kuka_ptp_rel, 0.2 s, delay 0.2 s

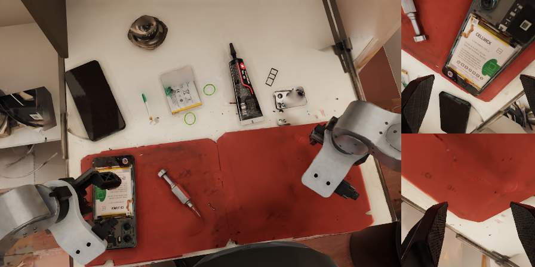R joints -77 -84 84 -22 -10 1 66, 238 -212 58, 9 -10 -99, 68 74 -1, 56. L joints -13 70 0 -13 19 -49 -73, 214 186 64, 21 -32 -92, -38 84 -38, 82. Camera 97 35 688, 31 -5 -95, -15 -99 0

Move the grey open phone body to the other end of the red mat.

R: PTP_REL {A1 1.70, A2 -5.23, A3 0.31, A4 1.98, A5 -7.37, A6 -13.40, A7 -8.66}
R: GRIP(57.2)
L: PTP_REL {A1 -3.55, A2 1.04, A3 -5.75, A4 -2.81, A5 4.50, A6 -0.20, A7 1.00}
